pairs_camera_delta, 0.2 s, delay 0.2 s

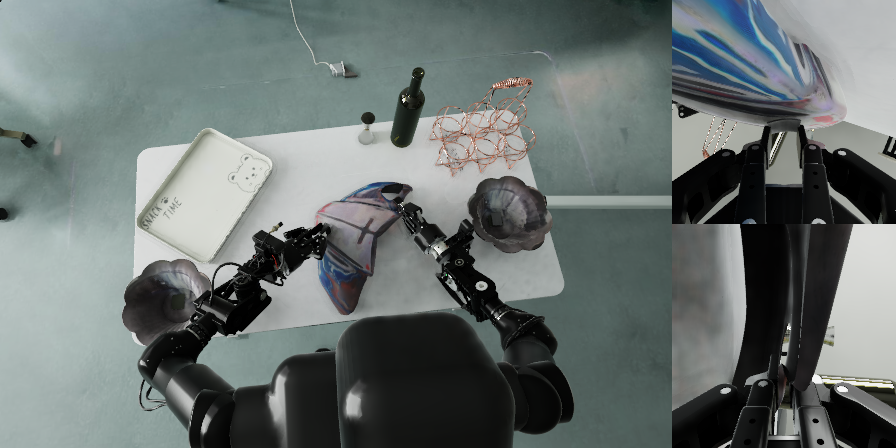R 176 -60 1174, -53 -72 45, -9 -48 -87, 10. L -35 16 1128, 65 -52 55, -75 -36 55, 27. Camera 1166, -1 -31 -95

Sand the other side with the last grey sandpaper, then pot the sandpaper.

R: position x=+1 y=+8 z=+8 rotation rx=-1.3 ry=+0.5 rz=-0.5 grip=-10 | L: position x=+17 y=+6 z=-11 rotation rx=+1.4 ry=-3.4 rz=+3.7 grip=-27
